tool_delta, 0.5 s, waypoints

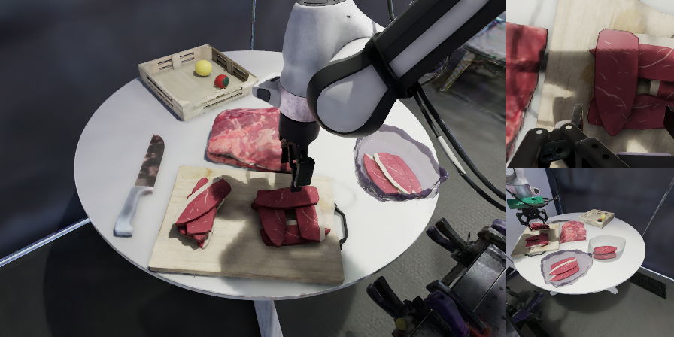R 94 492 471, 0 100 0, 18 0 -98, 80. Camera 606, 2 71 70, 100 -3 0

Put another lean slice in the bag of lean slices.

R505501545499500499499
